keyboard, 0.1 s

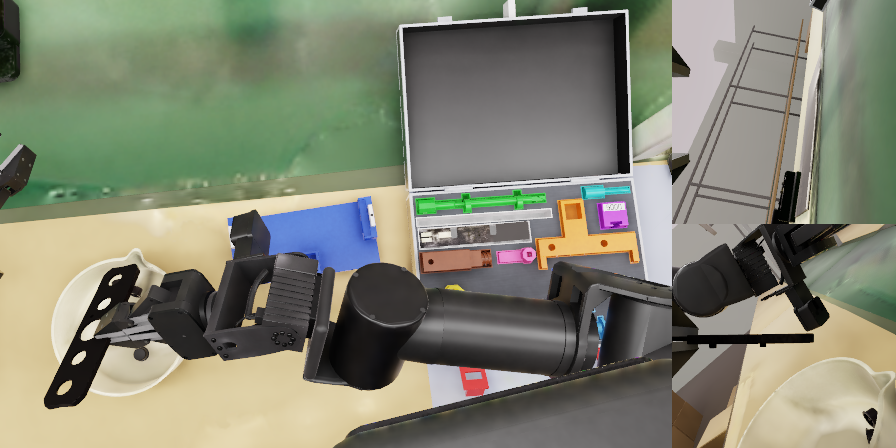R -242 682 -8, -93 33 -14, 35 72 -59, 3. L -390 707 205, 54 13 83, -84 19 52, 52. Camera 904, 0 99 15, 100 0 0

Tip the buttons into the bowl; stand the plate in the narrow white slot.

R> d9 r1 w3 i2 q3 l1 x3 L> d12 f3 s7 k1 e2 j2 x1
